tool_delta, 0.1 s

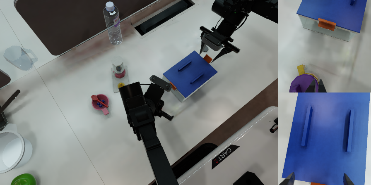R 281 646 417, -35 83 -43, -70 7 71, 58. L 65 641 222, 39 77 51, 83 -5 -56, 5. Camera 772, 0 93 37, 100 0 0

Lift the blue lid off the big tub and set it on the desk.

R522504518501469507528 L496499502499499499499
